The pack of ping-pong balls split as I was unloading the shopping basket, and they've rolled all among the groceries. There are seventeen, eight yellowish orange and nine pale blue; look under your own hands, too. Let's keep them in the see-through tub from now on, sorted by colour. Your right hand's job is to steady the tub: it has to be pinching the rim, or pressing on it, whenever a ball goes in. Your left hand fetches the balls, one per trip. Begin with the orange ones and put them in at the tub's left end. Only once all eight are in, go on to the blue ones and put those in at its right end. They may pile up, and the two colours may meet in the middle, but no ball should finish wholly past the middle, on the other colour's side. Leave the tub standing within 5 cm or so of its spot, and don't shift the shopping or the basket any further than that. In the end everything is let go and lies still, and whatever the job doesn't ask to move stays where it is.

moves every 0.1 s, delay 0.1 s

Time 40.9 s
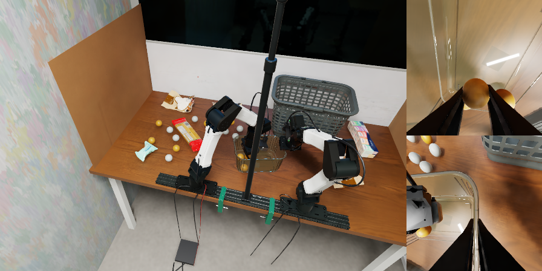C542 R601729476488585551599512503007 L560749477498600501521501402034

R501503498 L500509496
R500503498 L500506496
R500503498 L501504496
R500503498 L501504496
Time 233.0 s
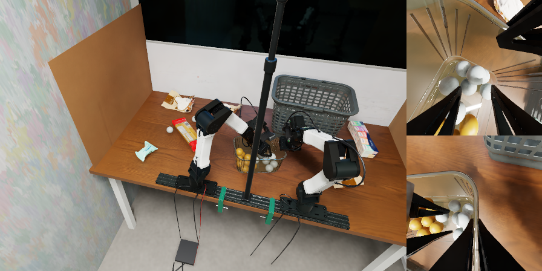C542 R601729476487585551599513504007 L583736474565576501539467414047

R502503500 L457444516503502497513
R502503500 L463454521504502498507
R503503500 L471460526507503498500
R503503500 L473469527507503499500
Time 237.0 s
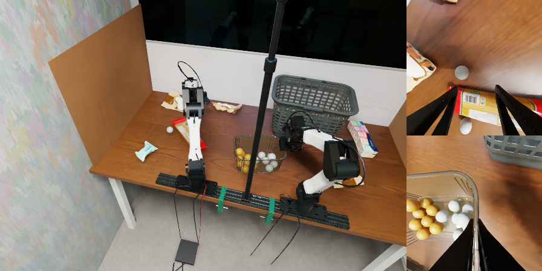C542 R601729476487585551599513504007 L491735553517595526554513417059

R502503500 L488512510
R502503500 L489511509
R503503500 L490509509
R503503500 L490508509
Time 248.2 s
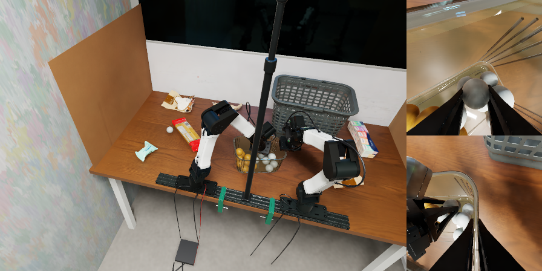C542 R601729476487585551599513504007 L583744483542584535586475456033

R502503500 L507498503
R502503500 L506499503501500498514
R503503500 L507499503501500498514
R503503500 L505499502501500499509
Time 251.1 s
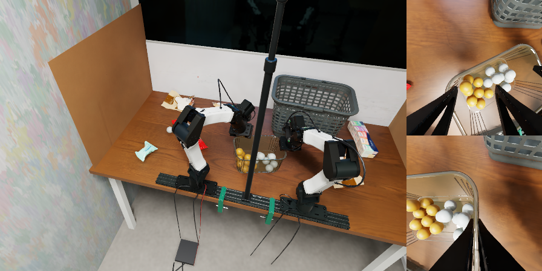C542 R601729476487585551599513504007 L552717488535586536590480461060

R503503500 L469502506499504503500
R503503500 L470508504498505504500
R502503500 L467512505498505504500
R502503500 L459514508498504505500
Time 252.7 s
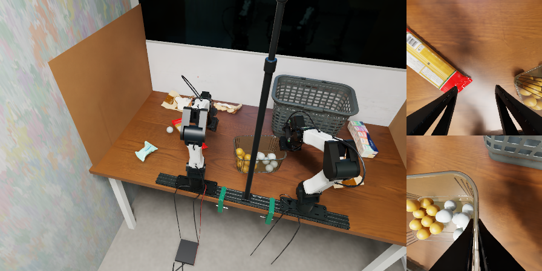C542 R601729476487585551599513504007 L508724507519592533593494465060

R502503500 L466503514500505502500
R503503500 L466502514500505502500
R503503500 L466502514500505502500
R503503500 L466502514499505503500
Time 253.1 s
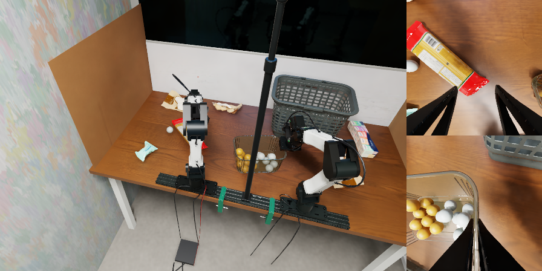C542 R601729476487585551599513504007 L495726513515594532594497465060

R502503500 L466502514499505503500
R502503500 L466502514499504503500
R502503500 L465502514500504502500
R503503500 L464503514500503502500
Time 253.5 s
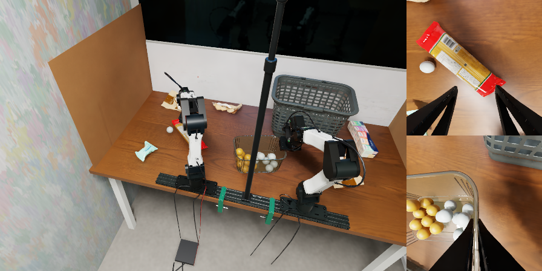C542 R601729476487585551599513504007 L483726518511594531594501465060

R503503500 L464505513499503502500
R502503500 L465506513499504502500
R502503500 L464508513499504501500
R502503500 L464510512499503501500
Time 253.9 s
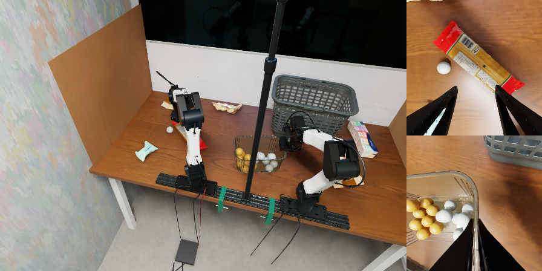C542 R601729476487585551599513504007 L471728524508595531594504465060

R503503500 L466512511499503500500
R503503500 L470514510500503500500
R503503500 L480510506500504499500
R502503500 L483510505501503498500
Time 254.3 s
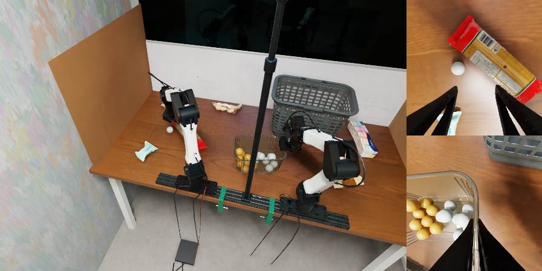C542 R601729476487585551599513504007 L460732528506596529594505465060

R502503500 L485510506501503498500
R502503500 L487510505501503498500
R502503500 L490510504501503498500
R502503500 L491509504501502497500
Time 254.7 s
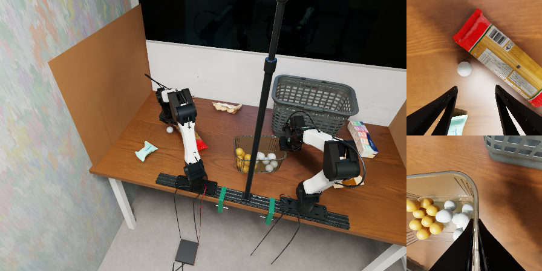C542 R601729476487585551599513504007 L455735530505596528593505464060

R503503500 L492508504502502497500
R503503500 L493507502502502497500
R503503500 L495507501501502497500
R502503500 L496508501501502497500
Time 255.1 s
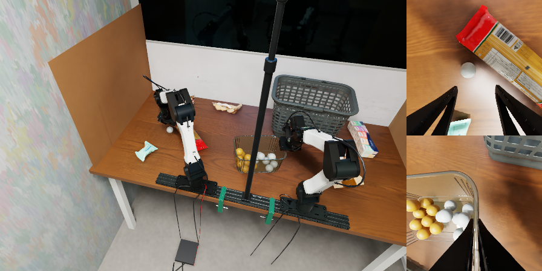C542 R601729476487585551599513504007 L452738531505596529593506464060

R502503500 L495509502501502497500
R502503500 L495508501501501497500
R502503500 L496505501501501497500
R502503500 L498503500501501497500
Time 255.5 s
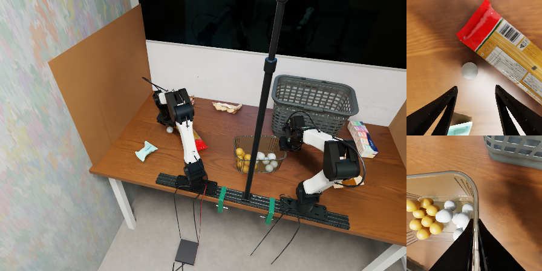C542 R601729476487585551599513504007 L451740532506596528593505463060

R503503500 L499501500502501497500
R503503500 L499501500502501497500
R502503500 L500501499501501497500
R502503500 L500502499501502497500
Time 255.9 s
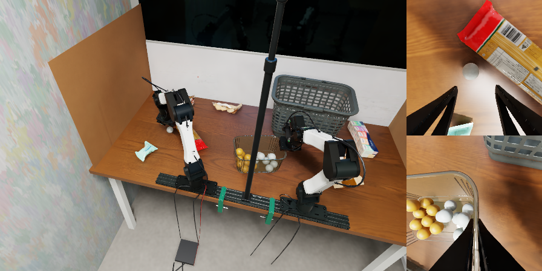C542 R601729476487585551599513504007 L450740532506595529593506464060

R502503500 L500502499
R503503500 L501502499
R503503500
R502503500
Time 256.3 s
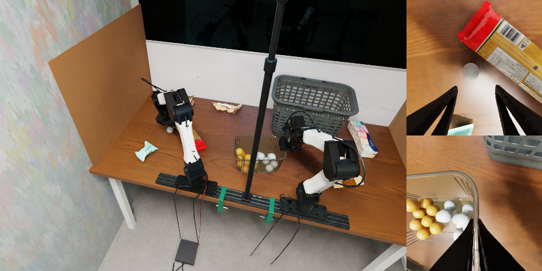C542 R601729476487585551599513504007 L450740532508595530593504462060

R502503500
R502503500
R503503500
R503503500 L497510504
R502503500 L494519508
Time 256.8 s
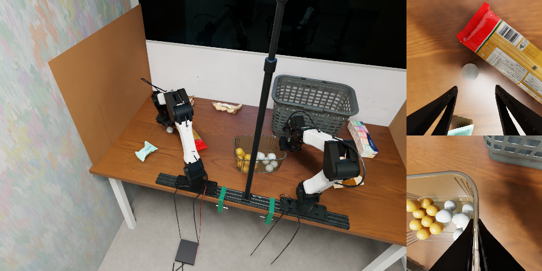C542 R601729476487585551599513504007 L450740532509595530592504462060

R502503500 L494517507
R502503500 L495514507
R503503500 L495509510
R503503500 L496507509
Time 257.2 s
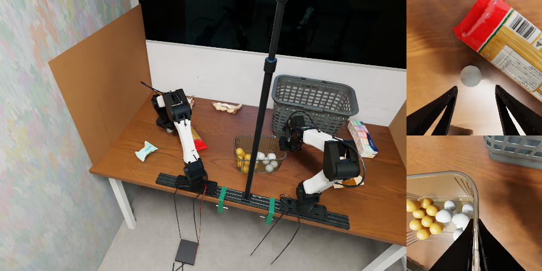C542 R601729476487585551599513504007 L449747534509595529592502462060

R502503500 L498509507
R502503500 L498507507
R502503500 L499507507
R502503500 L499505506
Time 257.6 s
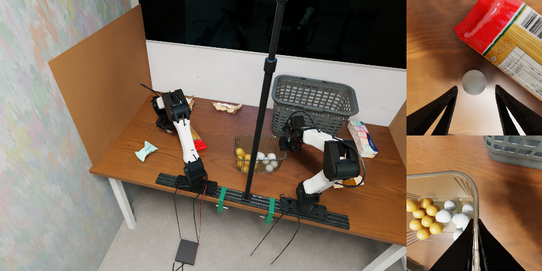C542 R601729476487585551599513504007 L449751535509595529592503462060

R503503500 L500504507
R503503500 L500504507
R502503500 L500505507
R502503500 L501504506
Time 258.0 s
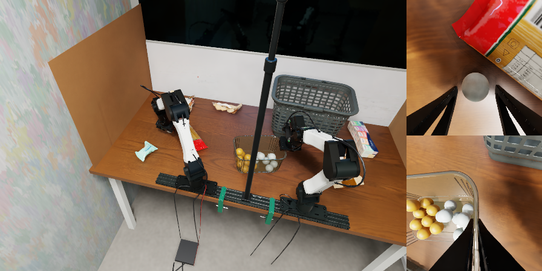C542 R601729476487585551599513504007 L448754536509595529592503462060

R502503500 L501501505
R503503500 L501499505
R503503500 L500498504
R502503500 L500498504
R502503500 L500498504501499501494
R502503500 L500499505501499501494
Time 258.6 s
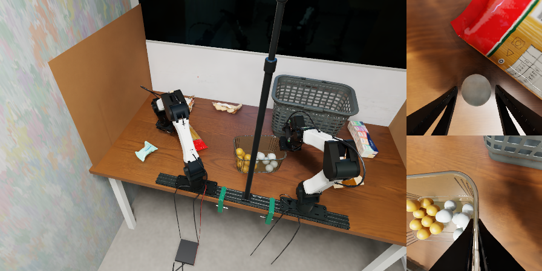C542 R601729476487585551599513504007 L448755536509595529592503462059

R503503500 L500499503500499501488
R503503500 L501499502500499501488
R502503500 L501500502500499500488
R502503500 L501500501499499500488
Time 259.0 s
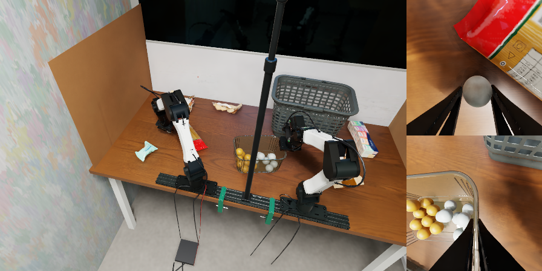C542 R601729476487585551599513504007 L448755537509595530593503462043

R502503500 L500500500500499500488
R503503500 L500500500499500501488
R503503500 L500501499499500500488
R503503500 L500500499500500500494
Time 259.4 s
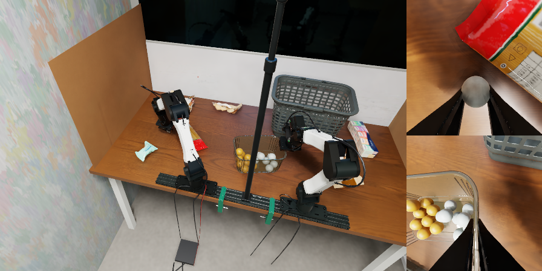C542 R601729476487585551599513504007 L448754538508595530593504463033

R502503500 L500500499500500500494
R502503500 L500501499500500500494
R502503500 L500501499500500500504
R502503500 L500501499
R503503500 L500501499
R503503500 L507484495
R502503500 L512467492
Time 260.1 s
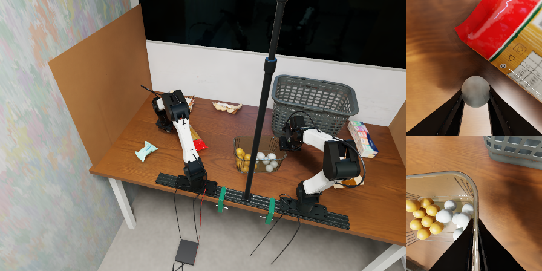C542 R601729476487585551599513504007 L448754538508595530593504463033

R502503500 L527452485
R502503500 L536439483504500502500
R503503500 L540446482504500502500
R503503500 L537460481503499501500
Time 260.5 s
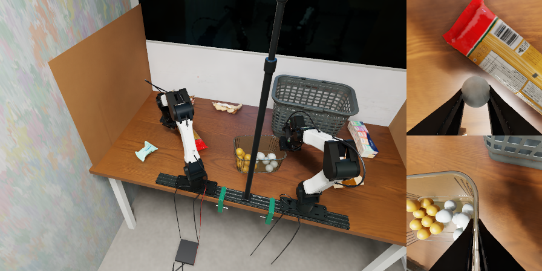C542 R601729476487585551599513504007 L457743533509596528592503462033

R503503500 L534473478
R502503500 L524483481
R502503500 L525482482
R502503500 L528482480
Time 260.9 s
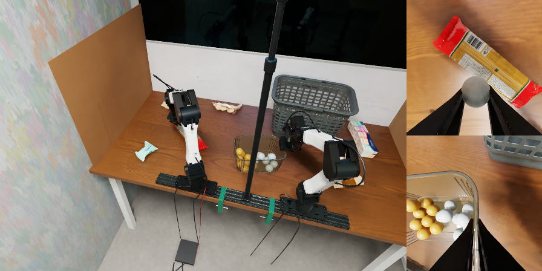C542 R601729476487585551599513504007 L468735528509595529592503461033

R502503500 L535481476
R502503500 L526483482
R503503500 L525485481500498499500
R503503500 L528488478498497498500
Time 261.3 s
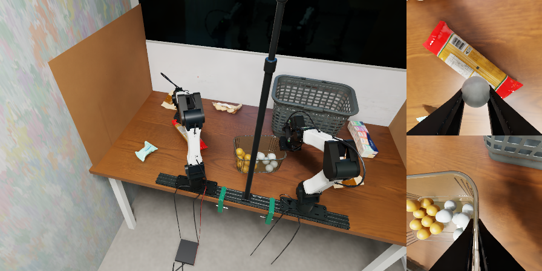C542 R601729476487585551599513504007 L477731523509595529592504461033

R503503500 L535487475498498498500
R502503500 L526487482
R502503500 L525487482499497497500
R502503500 L528489478497497495500
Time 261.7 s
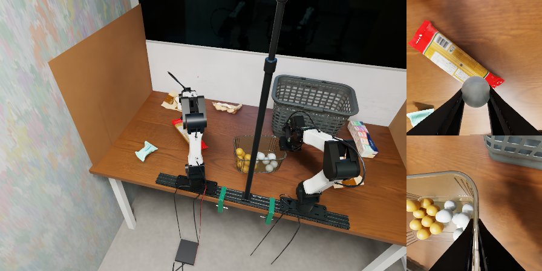C542 R601729476487585551599513504007 L488728517511596527592501461033

R503503500 L536489475496497494500
R503503500 L527489481498497495500
R502503500 L528489481497497494500
R502503500 L532490478495497492500
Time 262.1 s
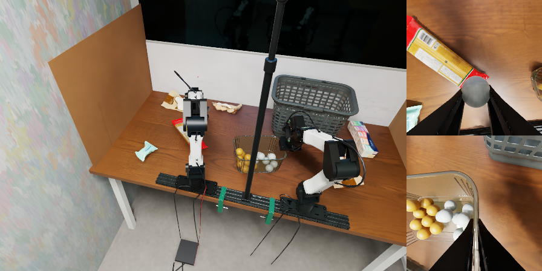C542 R601729476487585551599513504007 L497725511514597522592495462033

R502503500 L539489475494498490500
R503503500 L530490481497498492500
R503503500 L530490481497497491500
R503503500 L533490478495497491500
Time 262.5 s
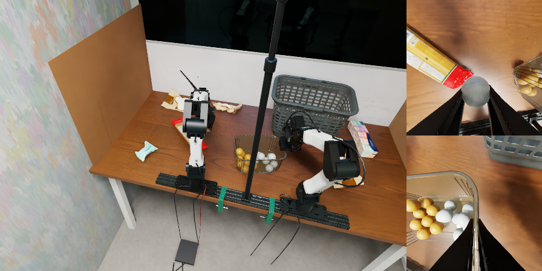C542 R601729476487585551599513504007 L507723505520597517592488463033

R502503500 L539490473493498490500
R502503500 L530491479495498491500
R502503500 L530491480496497491500
R503503500 L533491477495497491500
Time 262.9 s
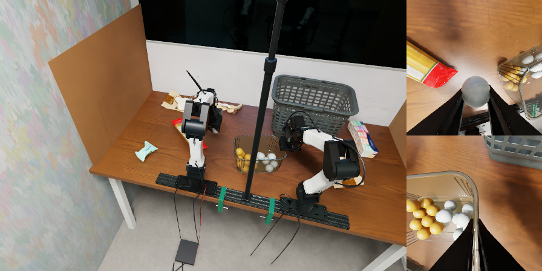C542 R601729476487585551599513504007 L518721500526596511591479464033

R503503500 L535491474494498490500
R502503500 L536491473493497490500
R502503500 L537491473492497490500
R503503500 L526493478493497492500
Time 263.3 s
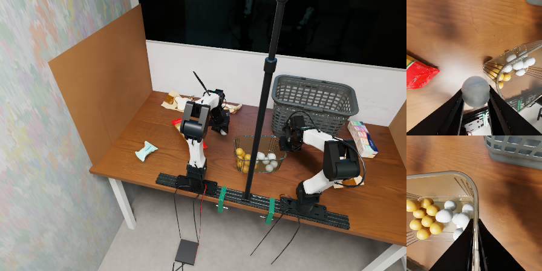C542 R601729476487585551599513504007 L529719493533594506589471465033

R503503500 L526493479493497492500
R502503500 L529492478494497491500
R502503500 L535492474493498490500
R502503500 L536492474493497490500
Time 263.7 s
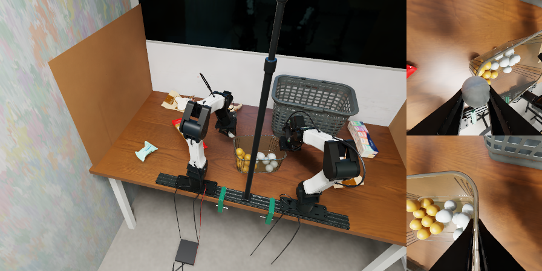C542 R601729476487585551599513504007 L539718488539592500587463468033

R503503500 L536493473492497490500
R503503500 L536493473491497490500
R502503500 L535494473491497490500
R502503500 L535496474490497490500
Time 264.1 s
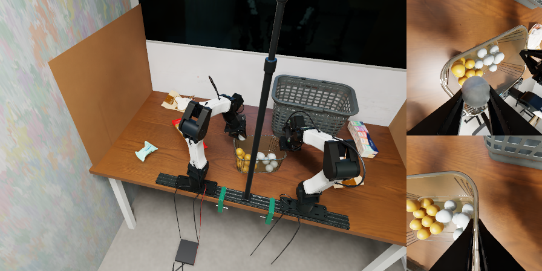C542 R601729476487585551599513504007 L550717482546589496584455470033

R502503500 L534499473490497491500
R503503500 L533501473489497492500
R503503500 L532505473488497493500
R502503500 L532509474488497493500
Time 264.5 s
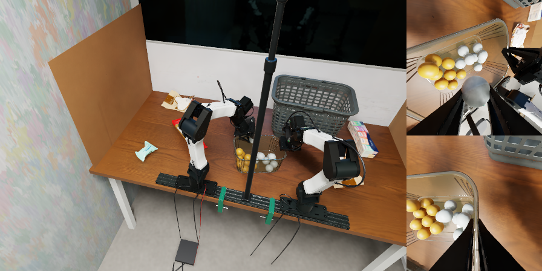C542 R601729476487585551599513504007 L563716475556583492579444473033

R502503500 L530516475488498494500
R503503500 L529520475487498495500
R503503500 L524527479488498496500
R502503500 L520532481489498497500
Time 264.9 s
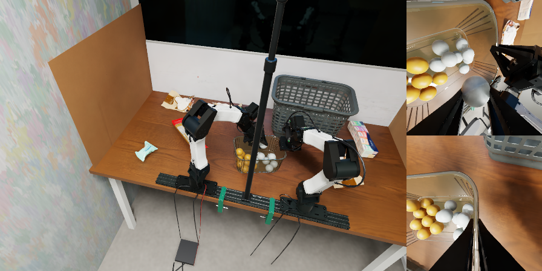C542 R601729476487585551599513504007 L577720469565575486572434478033

R502503500 L516535484490498499500
R503503500 L514535485491499500500
R503503500 L507524488493500500500
R502503500 L505521489494500501500
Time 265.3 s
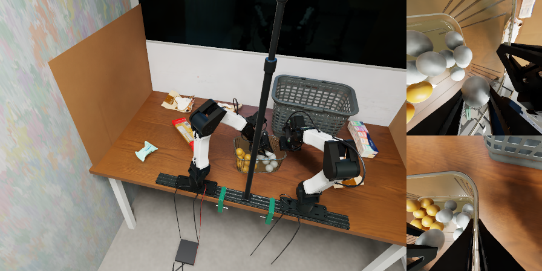C542 R601729476487585551599513504007 L584730465568572483570430484033

R502503500 L507518491496500500500
R502503500 L506517491497500500500
R503503500 L503517491497500501500
R503503500 L503515493
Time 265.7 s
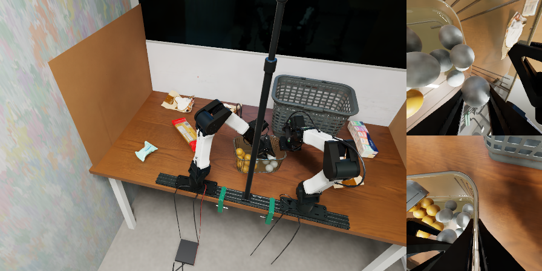C542 R601729476487585551599513504007 L588735464569570481569429486033

R503503500 L503514494
R502503500 L500512494
R502503500 L500511495
R502503500 L501511496
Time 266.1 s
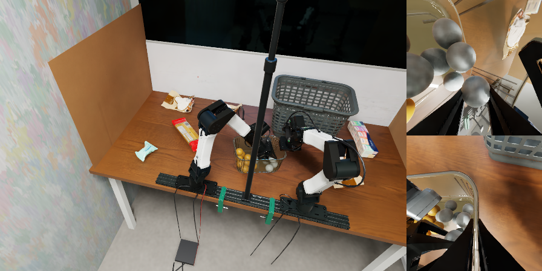C542 R601729476487585551599513504007 L590737463569570480569428487033

R502503500 L501512496
R503503500 L501511496
R503503500 L499508497
R503503500 L498506498
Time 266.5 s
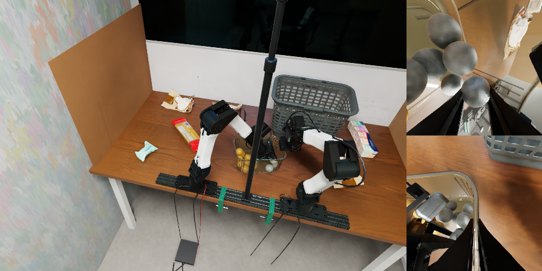C542 R601729476487585551599513504007 L591740462569570480569429487033

R502503500 L498504499
R502503500 L498504499
R502503500 L498505499500500501514
R502503500 L498505499500500501514
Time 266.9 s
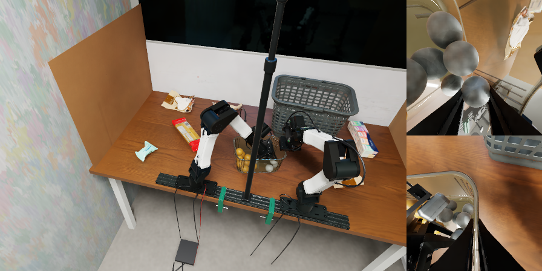C542 R601729476487585551599513504007 L591740462569570480569429487036

R503503500 L497504498500500501509
R503503500 L497503498
R503503500 L498502499
R502503500
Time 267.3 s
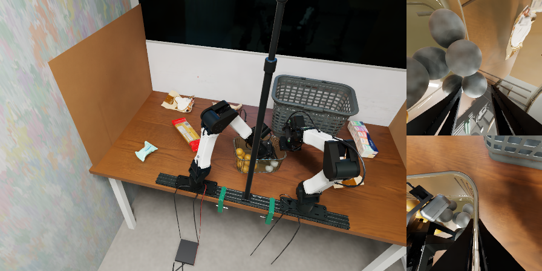C542 R601729476487585551599513504007 L591741462568570480569429487046

R502503500
R502503500
R503503500
R503503500
R502503500
R502503500
R502503500
R503503500
R503503500
R503503500 L488487503
R502503500 L477474505
R502503500 L467461505506504500500
R502503500 L466450508512507498500
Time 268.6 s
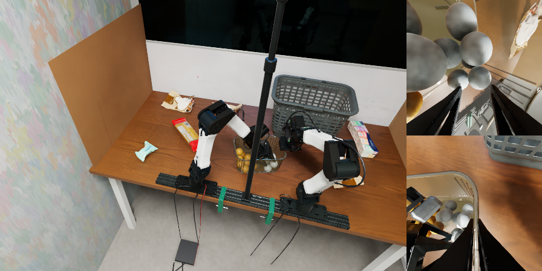C542 R601729476487585551599513504007 L585740461564574479574433489046

R503503500 L468456508518512498500
R503503500 L471465509523515498500
R503503500 L472475512526516499514
R502503500 L470480512528516500514
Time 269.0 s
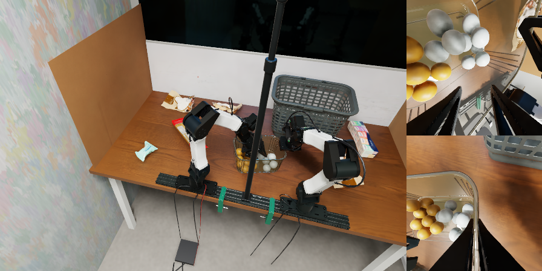C542 R601729476487585551599513504007 L572730461559579482575438475050

R502503500 L467483512528516502506
R503503500 L464487510527516504500
R503503500 L465486511527516504500
R502503500 L465484511527516504500
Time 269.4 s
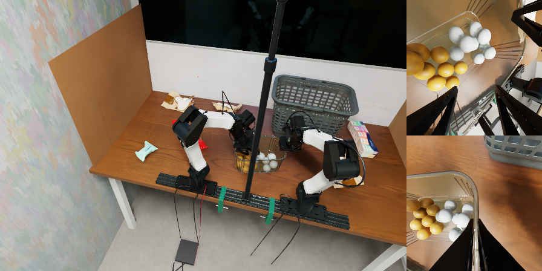C542 R601729476487585551599513504007 L561726462554584493571450450060

R502503500 L465482510527516505500
R503503500 L465480510527516505500
R503503500 L466479510526516505500
R503503500 L466478510526515506500
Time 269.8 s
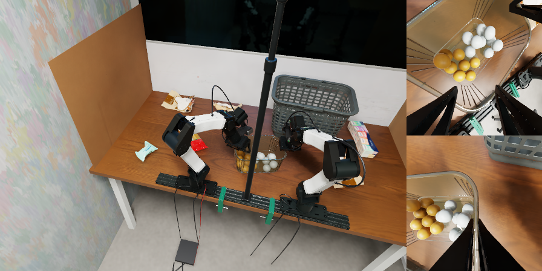C542 R601729476487585551599513504007 L549721464549587506564468430060

R502503500 L469478508521513505500
R502503500 L472477508516510503500
R502503500 L477476509511507501500
R503503500 L483473508509506499500
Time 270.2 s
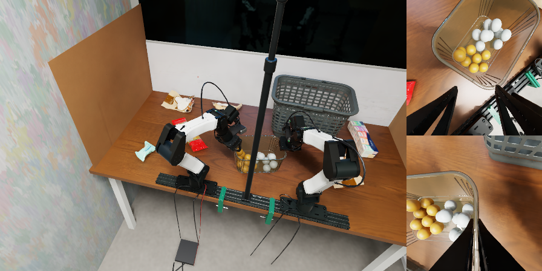C542 R601729476487585551599513504007 L538717465544589515559485420060

R503503500 L493475507507505497500
R503503500 L500480504506505496500
R502503500 L503485502504504496500
R502503500 L503486501503503496500
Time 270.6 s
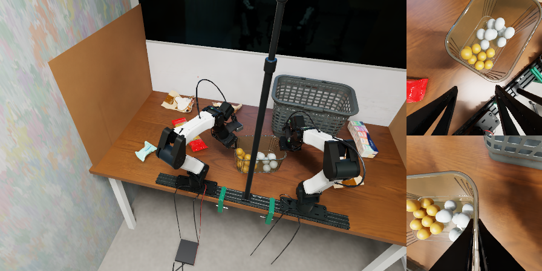C542 R601729476487585551599513504007 L534714466542589518556489418060

R503503500 L503486501502502496500
R503503500 L503486501502501496500
R502503500 L503488501502501496500
R502503500 L502493500501501497500
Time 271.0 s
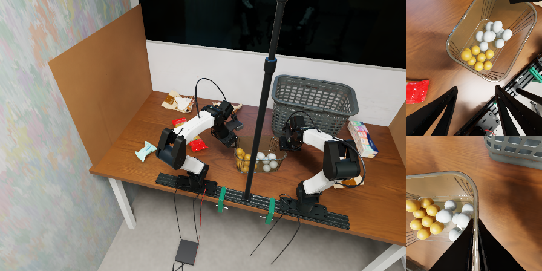C542 R601729476487585551599513504007 L534712467545588519555489417060

R503503500 L501497500
R503503500
R502503500
R502503500
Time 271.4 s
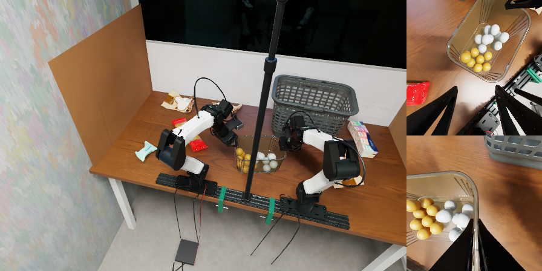C542 R601729476487585551599513504007 L535710467547586519554489417060

R503503500
R503503500499502499526
R502503500499502499526
R502498503501502499514
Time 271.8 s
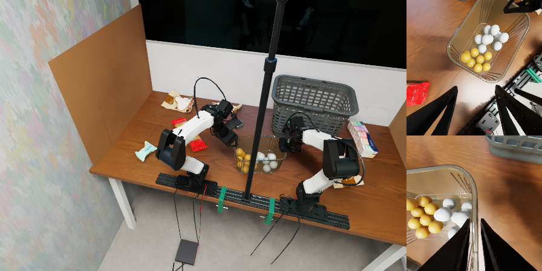C542 R601732474487587547599513503025 L535710467547586519554489417060

R502485510506501500500
R501484510506501500500
R500485510506500500500
R501474503506500500513
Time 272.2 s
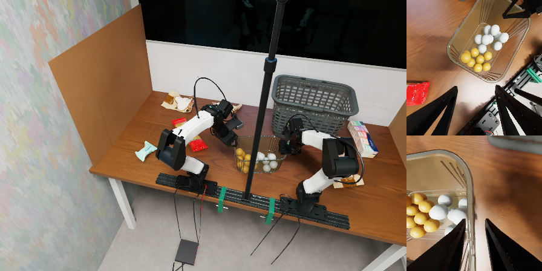C542 R602734473489588546599512502032 L535710467547586519554489417060

R502465496504500500513
R503456488503500500506
R504453485503500500500
R505457486
